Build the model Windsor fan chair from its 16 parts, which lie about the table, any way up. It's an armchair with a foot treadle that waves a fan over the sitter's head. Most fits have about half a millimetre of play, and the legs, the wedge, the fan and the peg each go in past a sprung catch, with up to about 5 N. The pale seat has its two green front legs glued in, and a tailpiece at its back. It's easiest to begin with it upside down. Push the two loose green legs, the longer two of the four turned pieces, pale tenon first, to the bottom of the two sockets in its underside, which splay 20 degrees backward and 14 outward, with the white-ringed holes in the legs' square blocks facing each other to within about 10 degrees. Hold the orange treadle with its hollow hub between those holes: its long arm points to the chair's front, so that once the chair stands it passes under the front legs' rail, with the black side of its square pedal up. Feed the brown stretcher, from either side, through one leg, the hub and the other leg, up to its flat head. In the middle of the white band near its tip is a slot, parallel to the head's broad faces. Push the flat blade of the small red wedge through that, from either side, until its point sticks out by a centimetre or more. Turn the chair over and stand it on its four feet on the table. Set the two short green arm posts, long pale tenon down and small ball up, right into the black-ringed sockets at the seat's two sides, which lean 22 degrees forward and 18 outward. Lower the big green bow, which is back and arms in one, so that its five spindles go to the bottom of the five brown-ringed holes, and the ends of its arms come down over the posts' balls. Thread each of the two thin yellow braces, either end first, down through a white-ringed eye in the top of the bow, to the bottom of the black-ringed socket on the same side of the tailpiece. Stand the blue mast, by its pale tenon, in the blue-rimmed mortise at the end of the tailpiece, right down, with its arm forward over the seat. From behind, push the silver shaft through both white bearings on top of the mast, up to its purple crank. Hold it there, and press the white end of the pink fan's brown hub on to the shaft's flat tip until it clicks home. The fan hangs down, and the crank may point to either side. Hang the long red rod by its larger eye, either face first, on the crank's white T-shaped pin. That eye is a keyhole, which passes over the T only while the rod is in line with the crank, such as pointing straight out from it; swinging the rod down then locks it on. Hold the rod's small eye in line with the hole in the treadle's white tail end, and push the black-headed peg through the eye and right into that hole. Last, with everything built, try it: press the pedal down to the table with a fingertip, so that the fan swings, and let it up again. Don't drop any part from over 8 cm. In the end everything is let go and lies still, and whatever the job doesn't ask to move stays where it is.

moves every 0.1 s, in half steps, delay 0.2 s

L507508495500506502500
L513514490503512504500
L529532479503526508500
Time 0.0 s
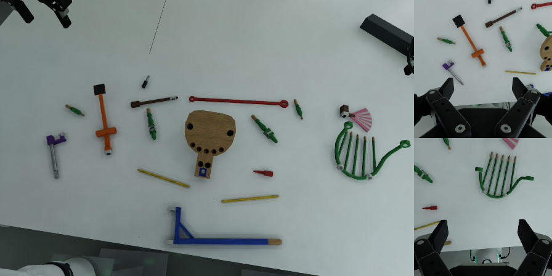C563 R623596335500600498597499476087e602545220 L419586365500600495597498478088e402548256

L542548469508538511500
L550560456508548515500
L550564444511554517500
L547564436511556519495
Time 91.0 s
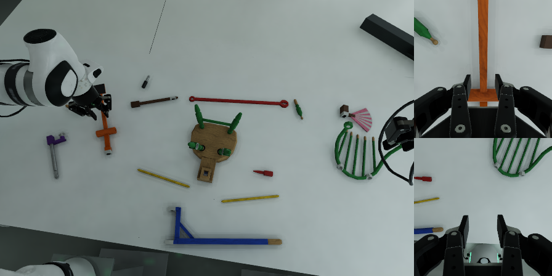C563 R609616303499600502599501489039e601545182 L409679365499600500597501525040e403551265

R499502506
R499502506
R499502506
R501502506
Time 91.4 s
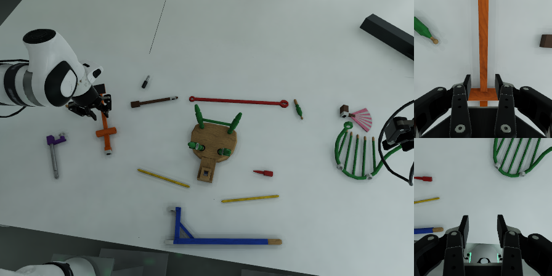C563 R609616303499600502599501489039e602545182 L409679365499600500597501525040e403551265

R501502506
R501502506
R501500506
R501498506
R501496506
R501494504
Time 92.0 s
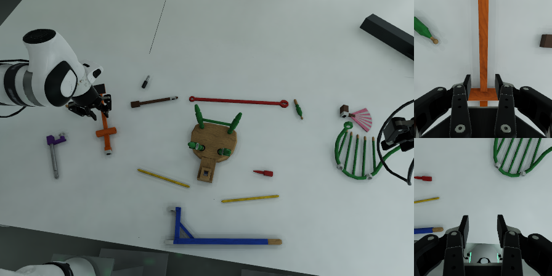C563 R609616303499600501599501489039e602545182 L409679365499600500597501525040e403551265

R500496502
hold
hold
hold
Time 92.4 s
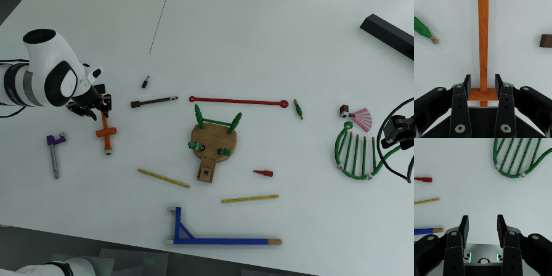C563 R609616304499600502599501489039e602545183 L409679365499600500597501525040e403551265

hold
L500506500
L502510500
L502522498
L502532498
L502532500
L503534506
L504534510
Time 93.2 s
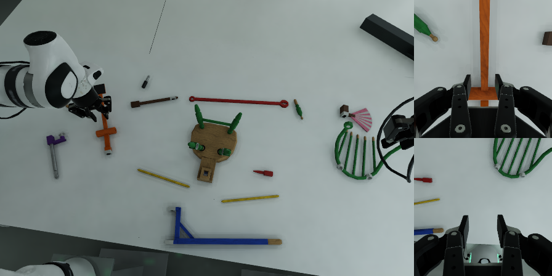C563 R609616304499600502599501489039e602545183 L409680364499600500597501525040e403551265

L504534512
L506530511
L506530511
L506530511
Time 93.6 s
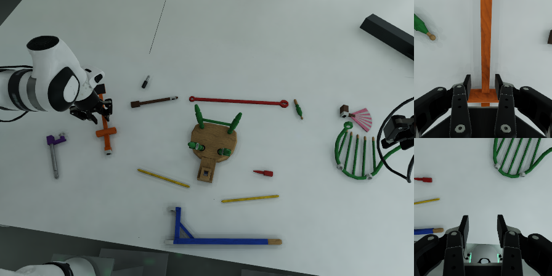C563 R609616304499600502599501489039e602545183 L408683363499600500597501525040e403552266

L506526511
L506524509
L506520509
L506516509
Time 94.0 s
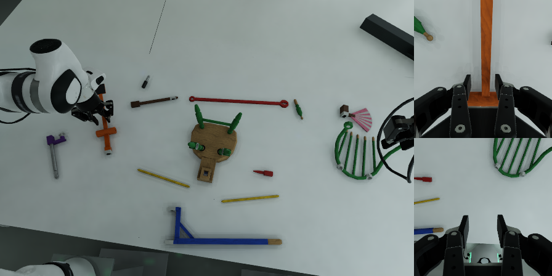C563 R609616304499600501599501489039e602545183 L408685363499600500597501525040e404552268

L506516509
L506514511
L506514509
L503510506
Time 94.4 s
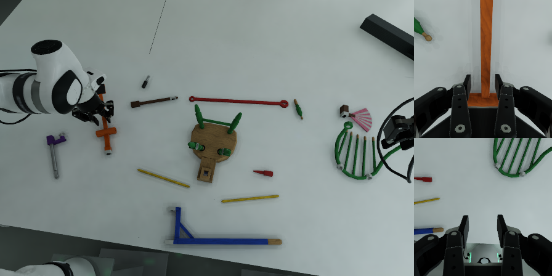C563 R609616304499600501599501489039e602545183 L408686364499600500597501525040e404552268

L501506506
L501500504
L499496504
L499494504
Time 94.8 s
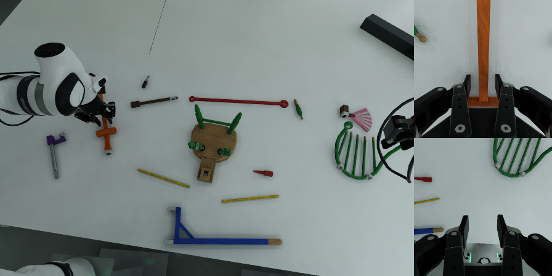C563 R609616304499600501599501489039e602545183 L409688364499600500597501525040e404553270

L499494504
L499496504
hold
hold
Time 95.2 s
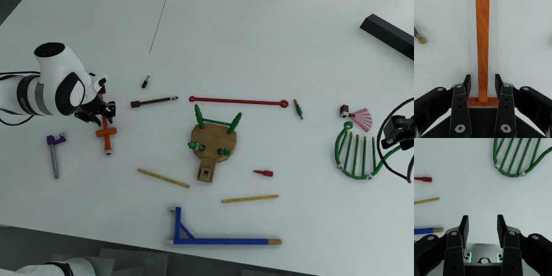C563 R609616304499600501599501489039e602545183 L409688364499600501597501525040e404553270

hold
L500500498498500500460
L500500498498500500460
L500500498498500500463
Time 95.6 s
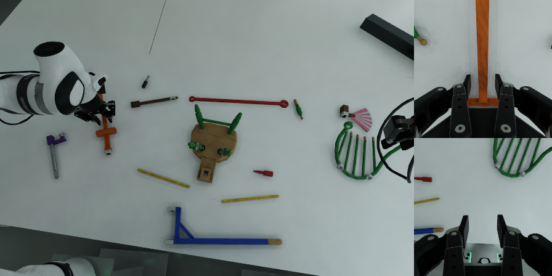C563 R609616304499600501599501489039e602545183 L409688365499600501597501525039e404553270

L500500498498500500480
L500500498498500500486
L500500500498500500486
L500500502500500500486
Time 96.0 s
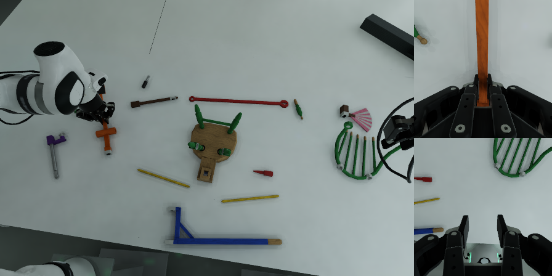C563 R609616304499600501599501489039e602545183 L409688364499600500597501525014e404553270

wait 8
R490498502499500506500 L500492500
R483498505498500511500 L500484500
R457496511496502525500 L508462499501500496490
R434494519494502539500 L517444495501498492490
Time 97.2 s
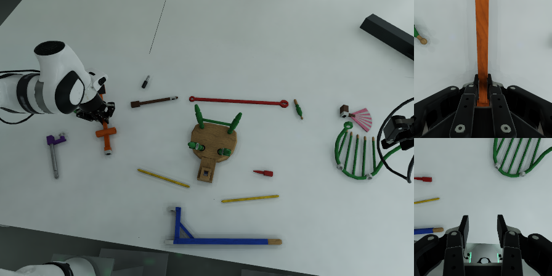C563 R609616304499600501599501489039e602545183 L409688365499600500597501525014e404553270

R415492528494504550500 L538428486501498482490
R408492535492502552500 L559418476502496473490
R420494535493500546500 L558426471502498473490
R419494537493500544500 L563430466502498471490
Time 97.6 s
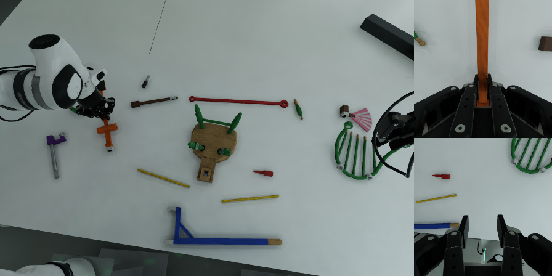C563 R602615304487599500598513486039e602545184 L411684366503600500597497526014e404553269

R411494538493500544500 L567436461501498467490
R411492536492500542500 L566442459501496467490
R405490537493500544500 L570442455501496465490
R403490538493500544500 L571440452503496465490
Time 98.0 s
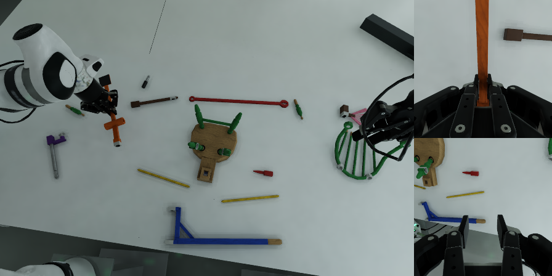C563 R589614308465594497593534483039e604544190 L423673365521598502594479527014e403550262

R407490539495500543500 L569442453503496467490
R411490538495500543500 L571440452501496465490
R413490538493500544500 L573440450501496465490
R421490537492500542500 L571442452501496465490
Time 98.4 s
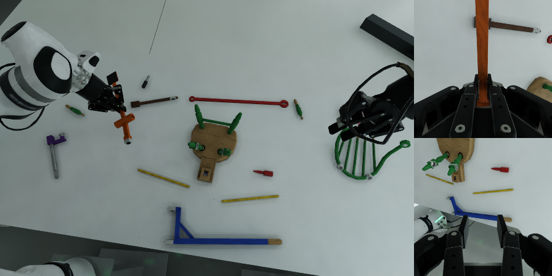C563 R575613311449586494585549480039e604543195 L434666363539592504588462529014e402548258

R427490536493500544500 L573442452501496465490
R431490535495502545500 L575442452501496465490
R439492534495502543500 L571444452501498467490
R443492533495502543500 L573442450501498465490
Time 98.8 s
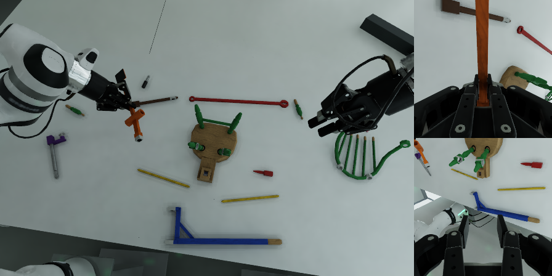C563 R564611313436576492575561477039e604543200 L444658361553584505580448530014e402547254

R444492531495502543500 L575442450500498464490
R448494530497502543500 L571444450499498466490
R450494530497502543500 L571444450499496466490
R448496530497502543500 L573442452499496466490
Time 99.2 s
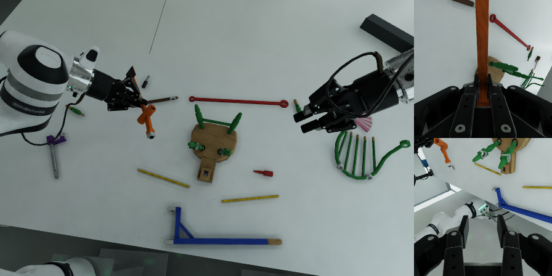C563 R555610316422562490562574474039e604543205 L456650359568573507568433530014e401547251

R450496528497502543500 L569446453499498466490
R444498531497502543500 L571446450499498466490
R440498532497502545500 L571444450498498464490
R440500532497504543500 L567446451497498466490
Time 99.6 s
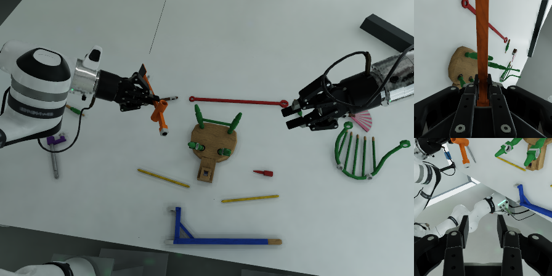C563 R547608318411544488545584471039e603544212 L469641356582557508552421531014e401546248

R438500532497504543500 L569446451497498466490
R438502532497504543500 L571444450496498464490
R440500532498504541500 L567446451497500466490
R444504529498504537500 L567446451497500466490
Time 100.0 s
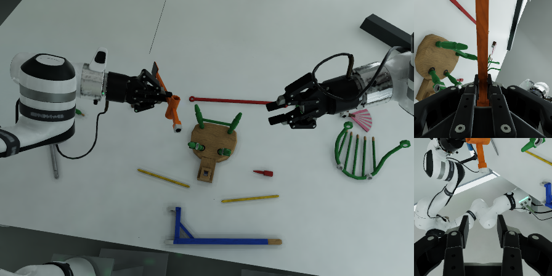C563 R537606320404525486529590468039e601545219 L480633353591540509536412532014e402546248

R444504527499506533500 L569446453496500464490
R448504527498506529500 L566450455497500466490
R453504522501506520500 L562458456497500470490
R460506516500506514500 L553468461496500474490
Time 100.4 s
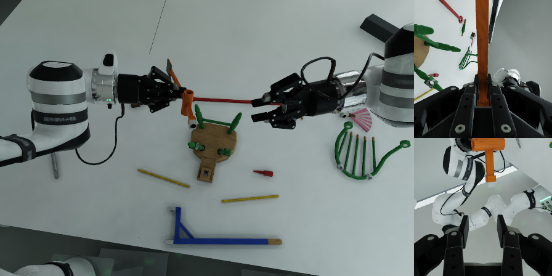C563 R530605322402511485515593466039e599546225 L490626351596524510520407532014e402546247

R468504515502506510500 L543476465497500478490
R474504516503508508500 L533484468495502483490
R481506519503508506500 L528490471496502485490
R485508521503510506500 L520494475496502488490
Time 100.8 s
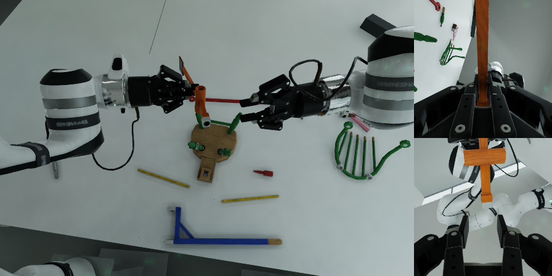C563 R523605322401504484509593465039e597547227 L500618347599508510505405531014e403546247

R485510523503510506500 L519498477496502490490
R485510523503510506500 L517500477495502493490
R485512523503510504500 L517498477495502493490
R485514523503510504500 L519498477495502493490
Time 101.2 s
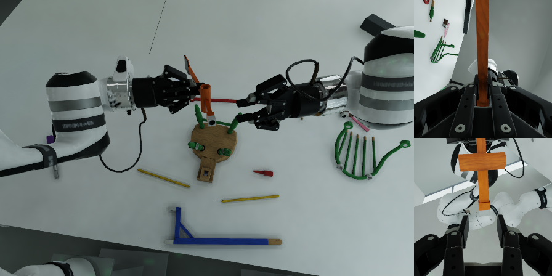C563 R521604321401503483508593465039e597547227 L503615346599502510499405531014e404546248

R483514523503510504500 L519498477497502492490
R488514524503510504500 L515502479495502495490
R490514524503512504500 L509506480
R494514525503512504500 L505508481
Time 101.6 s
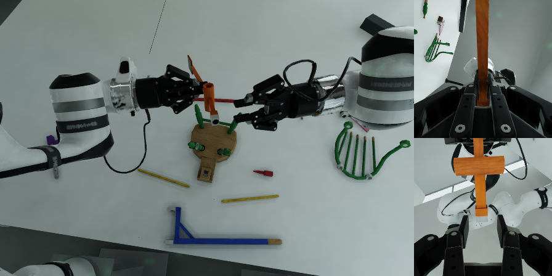C563 R520604321402502483508593465039e597547227 L505614346599499510495405532014e405546249

R494514525503512504500 L503508483
R496514523503510504500 L503506483
R496514523503510504500 L503506483
R495514517502508502500 L501506484
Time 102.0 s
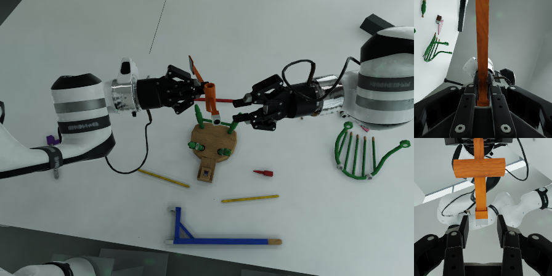C563 R519604322401502484508593465039e597547227 L506614345599498510494405532014e405546249

R496512511 L500506486
R499506504 L498502490
L497498494
L496496499
